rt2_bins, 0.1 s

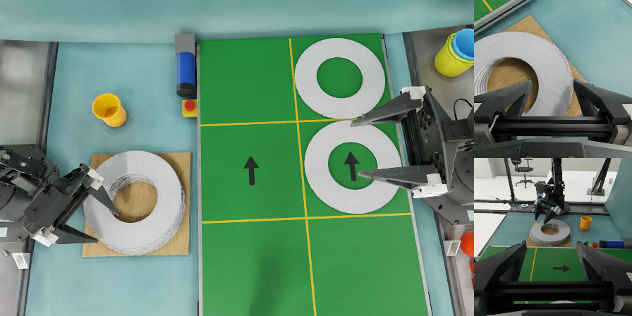R -7 -183 273, -3 99 -12, 100 3 2, 67. L -74 264 55, -42 -58 -70, -79 61 -2, 58. Camera -160 -4 769, 28 0 -96, -4 -100 -1

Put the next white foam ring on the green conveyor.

0 128 128 128 128 128 128 0 129 128 128 128 128 128 31
